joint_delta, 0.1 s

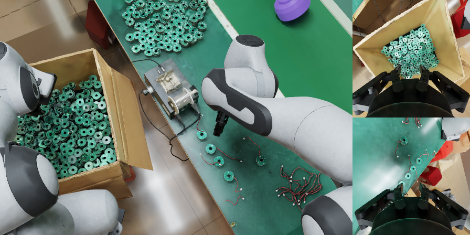R joints 14 12 18 -124 12 115 76, 375 -14 164, -40 4 -92, -91 8 40, 50. L joints 25 -12 13 -155 4 143 77, 318 555 155, 0 0 -100, -100 -4 0, 55. Camera 31 42 1192, 31 8 -95, 24 -97 0

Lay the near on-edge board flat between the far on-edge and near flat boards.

done
